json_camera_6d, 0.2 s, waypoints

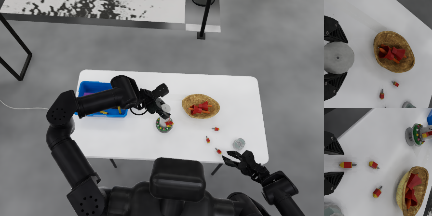R 365 269 1253, -47 -16 87, 75 -59 30, 33. L 20 12 1185, 44 22 87, 36 84 -40, 56. Camera 1298, 1 -44 -90
{"right": {"position": [0.365, 0.269, 1.253], "rotation": [-0.460, -0.794, -0.398, 0.754, -0.586, 0.297], "gripper": 0.033}, "left": {"position": [0.020, 0.012, 1.185], "rotation": [0.819, -0.492, -0.294, 0.362, 0.842, -0.400], "gripper": 0.056}}

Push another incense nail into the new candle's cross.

{"right": {"position": [0.363, 0.267, 1.262], "rotation": [-0.454, -0.796, -0.400, 0.758, -0.581, 0.296], "gripper": 0.034}, "left": {"position": [0.020, 0.014, 1.186], "rotation": [0.819, -0.493, -0.293, 0.362, 0.841, -0.403], "gripper": 0.043}}
